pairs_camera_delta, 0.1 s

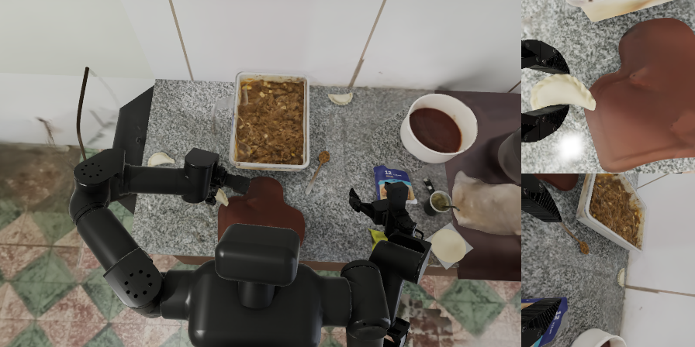R 341 40 1220, -18 -53 83, 98 -18 10, 105. L -161 71 1338, -2 35 94, -27 90 -34, 46. Camera 1356, 1 -36 -93

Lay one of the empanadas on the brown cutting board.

L: position x=+34 y=+11 z=-2 rotation rx=-0.4 ry=+1.4 rz=+2.7 grip=-2
